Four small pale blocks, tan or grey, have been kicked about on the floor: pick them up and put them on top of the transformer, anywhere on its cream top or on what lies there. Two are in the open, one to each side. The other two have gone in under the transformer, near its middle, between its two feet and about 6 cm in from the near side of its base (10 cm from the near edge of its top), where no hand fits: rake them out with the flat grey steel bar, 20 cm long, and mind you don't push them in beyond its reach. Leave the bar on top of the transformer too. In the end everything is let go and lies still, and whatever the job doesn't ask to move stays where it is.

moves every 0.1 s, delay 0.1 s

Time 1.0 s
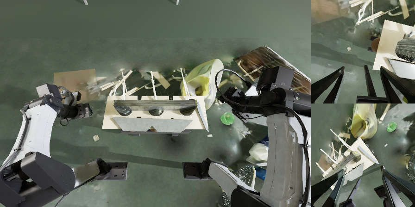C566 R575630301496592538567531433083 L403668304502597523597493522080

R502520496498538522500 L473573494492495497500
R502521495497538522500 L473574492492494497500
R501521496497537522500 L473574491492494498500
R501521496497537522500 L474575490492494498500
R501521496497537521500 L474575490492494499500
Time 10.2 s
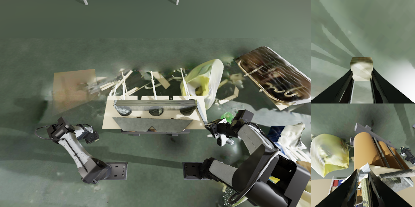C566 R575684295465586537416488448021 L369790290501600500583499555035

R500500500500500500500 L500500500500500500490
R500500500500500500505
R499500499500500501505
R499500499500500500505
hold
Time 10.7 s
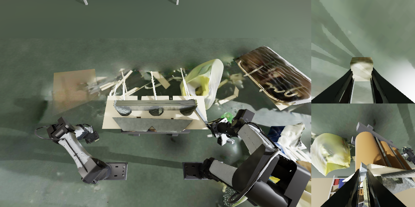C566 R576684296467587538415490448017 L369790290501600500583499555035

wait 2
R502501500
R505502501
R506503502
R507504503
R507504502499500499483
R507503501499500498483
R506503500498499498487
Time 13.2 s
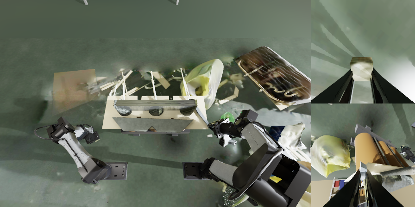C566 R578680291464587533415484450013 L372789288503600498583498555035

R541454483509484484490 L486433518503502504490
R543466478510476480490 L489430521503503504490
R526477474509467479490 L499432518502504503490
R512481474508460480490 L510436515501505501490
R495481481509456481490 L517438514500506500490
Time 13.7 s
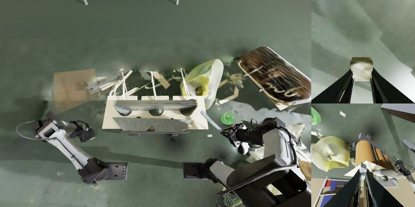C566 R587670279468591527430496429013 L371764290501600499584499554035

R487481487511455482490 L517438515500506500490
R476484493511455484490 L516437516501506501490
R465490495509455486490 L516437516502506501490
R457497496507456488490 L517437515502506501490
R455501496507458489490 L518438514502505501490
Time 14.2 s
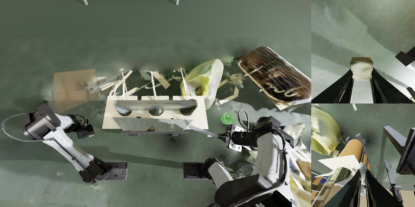C566 R576666275473594519483514403013 L380741292504600497588498547035

R454505497507461489490 L519438514502505501490
R454507497507463489490 L520439513503505501490
R455509499508465488490 L521439512503505502490
R456511500508467488490 L522440511503505502490
R457513498508469488490 L522440511504506502490
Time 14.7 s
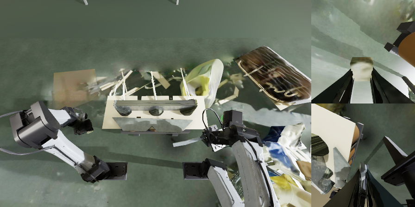C566 R554670274478597513545522414013 L389717294503600496592498540035

R459515496508471488490 L523440511504505501490
R462517493507472487490 L524441509504505501490
R464520493507473486490 L525442509504505501490
R467520492508473485490 L528443509505506502490
R470521492510473485490 L530443510505506502490
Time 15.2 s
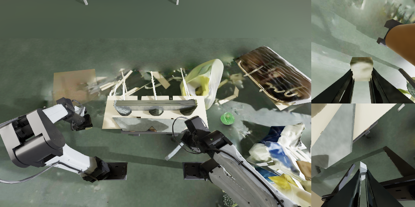C566 R535679270487598512586518452013 L398694295502600497594499533035

R473520492512473485490 L534447511506505502490
R473518495513472485490 L537450512506505502490
R475520494513471484490 L540458513507504502490
R476521495514470485490 L542465513507504501490
R476521495515468485490 L543475512506503501490
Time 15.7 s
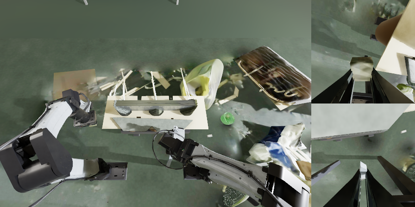C566 R522689264498598521600502497013 L414678296500600500597500523035

R477522495515467485490 L544482509504502500490
R479525495515466485490 L541490506503501500490
R477526497514465486490 L537496503502501500490
R477529498514464485490 L524507499500499499490
R477532499514463485490 L513517497
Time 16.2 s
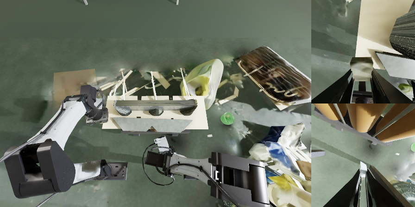C566 R514702259503594533591483539013 L428676298500600502598500518035

R474533500513462485490 L505520498499498499490
R471532501513462486490 L505521497497500499490
R470534501513461486490 L505519497497501499490
R471536501513460485490 L505516497
R472538501513460484490 L505510498
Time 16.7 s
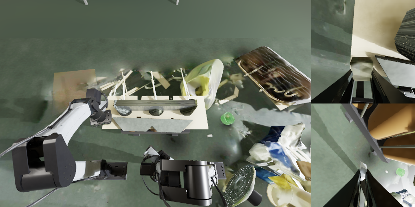C566 R505722256501589546552461576013 L429683298500600501598500520035

R473539501513460483490 L505506498
R471539501512460483490 L505503499
R470539501512460483490 L505502499
R469540501513459483490 L505502499
R469540500513459482490 L505502499
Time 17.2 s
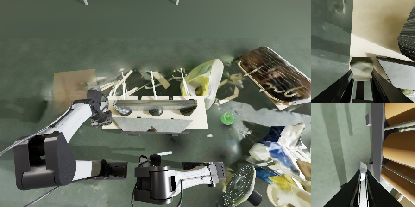C566 R496742254493585552500448585013 L429684298500600501598500520035

R469540499513459480490 L505502499
R467540499513459480490 L505502499
R464539499512459481490 L504502499
R463539499512459481490 L503502500
R464537499512460480490
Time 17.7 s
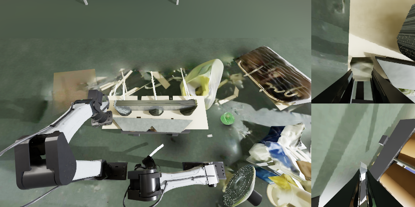C566 R485762253486583554447447566013 L430685298500600500598500519035

R463536499512461480490
R465532499510464480490
R467528499510466480490
R470523499508470481490
R472520499506474482490
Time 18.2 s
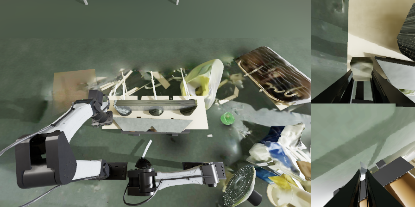C566 R472777251482583553413461531013 L430685298500600500598500519035

R475517500504480486490
R478516500503484489490
R485517501503490494490
R492518503502494497490
R496511504502498499490
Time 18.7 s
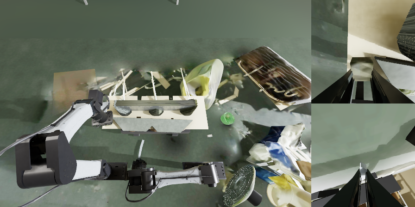C566 R465786250483584551404473512013 L430685298500600500598500519035

R497504504
R494498504
R491497504
R492497504
R492497504
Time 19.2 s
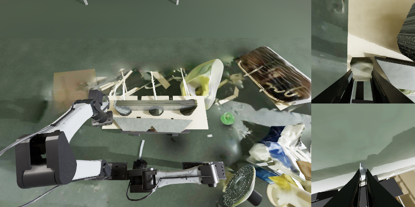C566 R467787250484584551404475510013 L430685298500600500598500519035

R494497504
R494497504
R494497504
R494498504
R494498504
R494498504
R497498505
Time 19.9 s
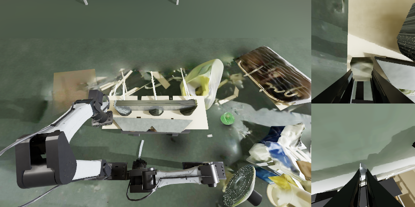C566 R465787250483584551404474511013 L430685298500600500598500519035

R497498505
R498498505
R498498505
R498498505
R498498505
R498498505
R498498505
R497498505
R497498504
R498499503
R500499502
hold
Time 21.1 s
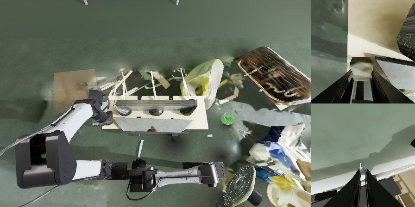C566 R465787251483584552404474511013 L430685298500600500598500519035

L500500500500499500530
R500500502 L500500500500499500530
R500500502 L500500500500500500525
hold
hold
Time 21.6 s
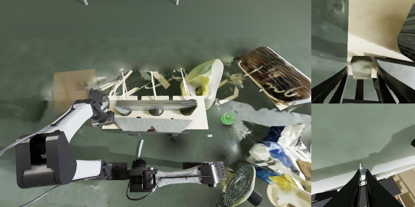C566 R465787251483584552404474511013 L430685298500600500598500519064

hold
R500499510 L500492501501500500500
R500500519501500500490 L500485502502500500500
R501500532 L500473502503500500500
R502501539502499499490 L499461505505500500500
R504501540502499497490 L499455509507500501500
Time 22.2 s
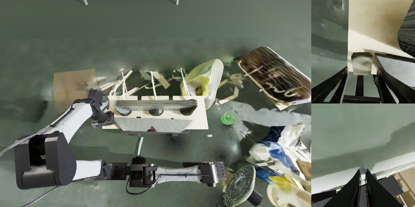C566 R463786258483583553405472512013 L431682296500600498598500519064

R507502538501498496490 L499456509507500501500
R504501534500498496490 L498462502505500501500
R501500531499498497490 L497465497505499501500
R498499527498497498490 L497468495504499501500
R495499525497496499490 L496470495504498501500
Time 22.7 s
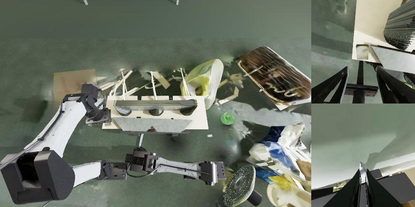C566 R466786276488582556404477514013 L431668295500600500598500519064

R494499523497496500490 L496473498503498501500
R494498521498496501490 L496474500
R494498519498498501490 L496477502502499501500
R495498518497499501490 L496479502
R497499517497502503490 L496484503
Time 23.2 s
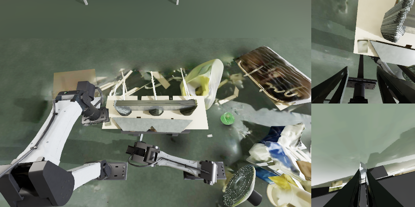C566 R467786286490583555403478514013 L431662294500600499598500519064

R501500517496504503490 L496488502
R505500515496509504490 L496490501
R506500514496512504490 L496491500
R508499512496517505490 L496491501
R509499511497520507490 L496491501
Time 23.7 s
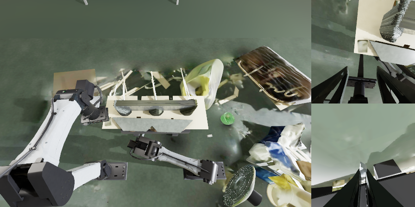C566 R472786293497584553406480526013 L431661294500600499598500519064

R510498509498523507490 L496491501
R512498508498524507490 L496491501
R513498505499525507490 L496491501
R515498504500526507490 L496492501
R516498501500527507490 L497494500
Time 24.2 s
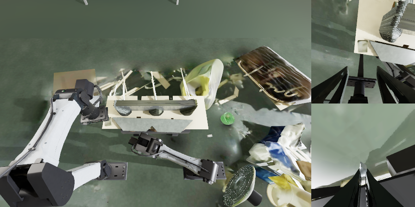C566 R480787296509586551417478552013 L431660295500600500598500519064

R516498500500527507490 L497496500
R515498499500528507490 L498498499
R514499498501529507490 L498498499
R512498495501529508490 L498498500
R511499493501529508490 L498499499
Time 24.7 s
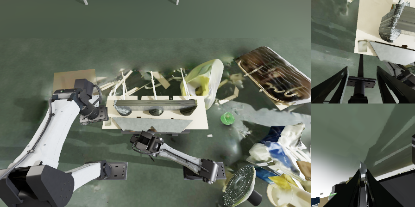C566 R488786295524586546438477575013 L431659295500600501598500519064

R512500486500529507490 L498499499
R509500483500530508490 L498499499
R505501477500529508490 L498499499
R504501472500529508490 L498499499
R502502471499527507490 L499499500
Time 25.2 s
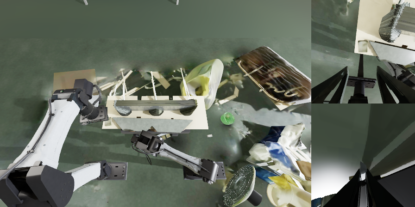C566 R495786290535586538464475590013 L431659295500600501598500519064

R501502469498524507490
R498503476498518506490
R499503478497515505490
R499502478495514504490
R498502478495512504490
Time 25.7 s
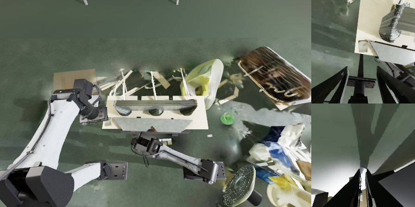C566 R497785284540587530487473595013 L430659295500600501598500520064

R497503478495511504490
R496502479495510504490
R496503478494510504490
R496503478494510504490
R495502478494510504490
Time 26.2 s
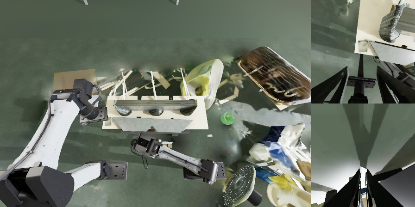C566 R498785280542587524497475597013 L430659295500600501598500520064

R495502481494508503490
R494502484495506503490
R494502487496504503490
R495502488496503503490
R496502488496503503490
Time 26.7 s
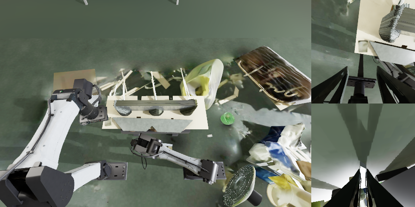C566 R498785278543588521502476597013 L430659295500600501598500520064

R496502488496503503490
R496502488496503503490
R496502488496503503490
R496502488496503503490
R497502489497502502490
R498501490497502501490
R498501494498502501490
R497501496
R498501497
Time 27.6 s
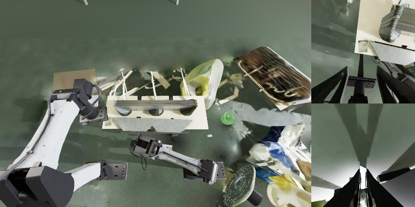C566 R498786276542589519503478597013 L430659295500600501598500520064

R498501497
R498501497
R498501497
R498501497
R498501497
R498500498
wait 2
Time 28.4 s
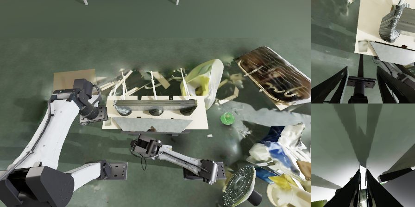C566 R498786276542589518505478598013 L430659295500600501598500520064

hold
R491487506500500502490
R484475513501500504490
R487452510503499504490
R488431509507496504490
R494418503508496504490
R501416496508495505490
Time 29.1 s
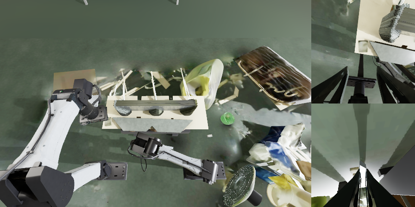C566 R498770273539591516507480598013 L430659295500600501598500520064

R509417492505496504490
R514418492503497503490
R511418495501498503490
R507417496499499503490
R504416494498499501490
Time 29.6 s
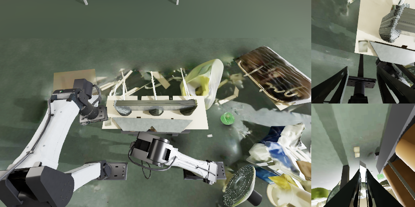C566 R504737267535592515506482598013 L430659295500600501598500520064

R503417493498499500490
R500418494499499500490
R498418495500498499490
R495418502501498498490
R488418509501498498490
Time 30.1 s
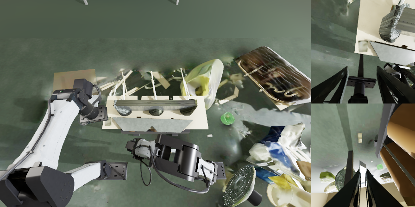C566 R507703261542590508507488599013 L430659295500600501598500520064

R482419522501498500490
R483419531501498499490
R487433548499497498490
R490446563498496498490
R492467571498493499490
